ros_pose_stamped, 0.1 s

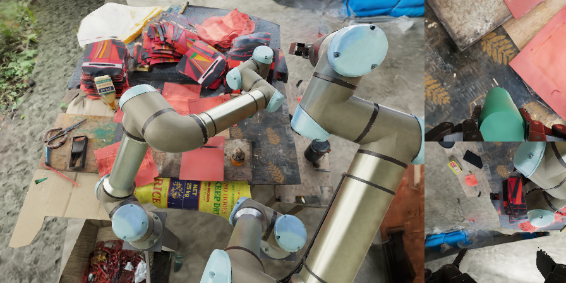R 412 -267 615, 75 -16 -64, 20 98 -1, 87. L 588 -165 145, 0 0 -100, 56 83 0, 50. Camera -118 -14 1054, 48 3 -88, 6 -100 0
right_pose: {position: {x: 0.4115, y: -0.2668, z: 0.6146}, orientation: {x: 0.088, y: 0.903, z: -0.045, w: 0.419}}
right_gripper: {position: 0.0869}
left_pose: {position: {x: 0.5885, y: -0.1652, z: 0.1454}, orientation: {x: 0.291, y: 0.957, z: 0.000, w: 0.002}}
left_gripper: {position: 0.0499}

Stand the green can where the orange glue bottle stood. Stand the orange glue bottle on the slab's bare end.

right_pose: {position: {x: 0.4214, y: -0.2721, z: 0.6504}, orientation: {x: 0.138, y: 0.896, z: -0.067, w: 0.416}}
right_gripper: {position: 0.0876}
left_pose: {position: {x: 0.5900, y: -0.1770, z: 0.1134}, orientation: {x: 0.291, y: 0.957, z: 0.001, w: 0.001}}
left_gripper: {position: 0.0098}
